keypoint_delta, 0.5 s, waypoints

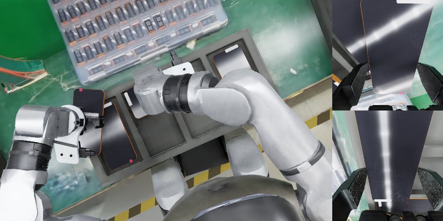R -57 683 72, 1 100 -1, 41 -1 -91, 74. L -234 680 0, 2 100 2, -100 2 8, 74. Camera 741, -6 100 4, 100 6 0

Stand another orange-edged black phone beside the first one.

R498514510516500462484500538 L500500499541498497459500504
